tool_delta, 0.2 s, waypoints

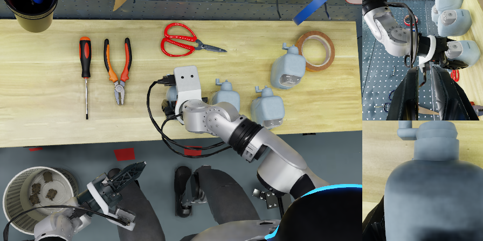R 150 841 127, -6 94 33, 99 1 16, 60. L 54 733 -18, 81 0 59, 0 100 0, 14. Camera 876, 18 98 10, 98 -18 0

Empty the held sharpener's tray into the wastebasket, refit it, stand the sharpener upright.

R499501500499500498460 L500500500500500500501
